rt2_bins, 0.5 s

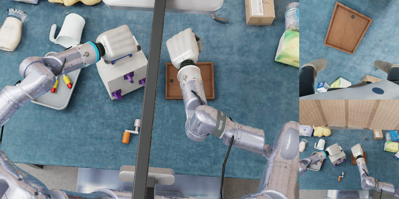R 463 -80 201, 14 -27 -95, 88 47 0, 84, tips 0 83 131, -9 156 140, -17 88 82, -34 80 76, -54 84 76. L 455 121 197, 8 7 -99, 53 -85 -2, 68, tips -8 87 135, 6 145 148, 12 80 78, 30 77 73, 48 81 67. Camera 2 -10 1221, 30 3 -95, 9 -100 0

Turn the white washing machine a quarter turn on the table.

0 128 128 128 128 128 128 14 128 128 128 128 128 128 128 128 128 128 128 128 128 128 128 126 130 128 128 126 202 196 128 128 128 128 128 128 128 128 128 128 128 128 128 128 128
